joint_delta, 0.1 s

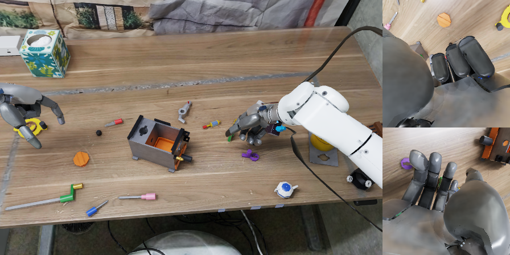R joints -30 -56 -34 -118 24 -65 28, 505 -156 101, 15 86 -49, 59 -47 -65, 27, tips -73 144 235, -74 181 232, -92 134 186, -105 129 162, -107 127 139. L joints 33 70 18 -91 -7 -16 -63, 459 323 208, -45 -13 -88, 89 -18 -42, 91, tips -84 109 216, -86 220 218, -36 153 135, -15 154 131, 1 157 123. Camera 23 -17 876, 55 -3 -84, -5 -100 0

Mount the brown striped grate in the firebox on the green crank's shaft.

R503477523491501472493503t500500500i500500500 L500500500500500500500503t500500500i500500500
